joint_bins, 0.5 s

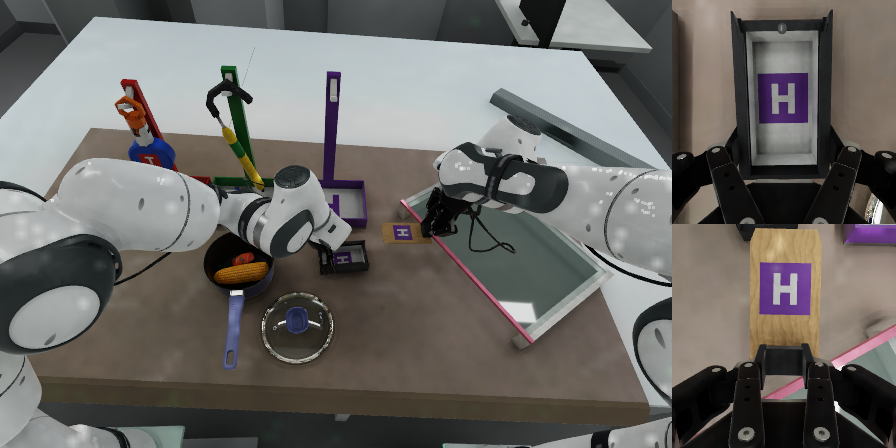R joints 5 3 5 -126 20 130 -97, 522 -256 116, -5 27 -96, 100 9 -2, 32. L joints -24 21 -20 -120 -5 152 47, 471 -13 21, 4 -26 -97, -99 -15 0, 75. Camera 5 0 851, 57 -2 -82, 4 -100 5

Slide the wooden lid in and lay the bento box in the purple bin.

130 136 129 124 131 139 119 2 128 128 128 128 128 128 128 101
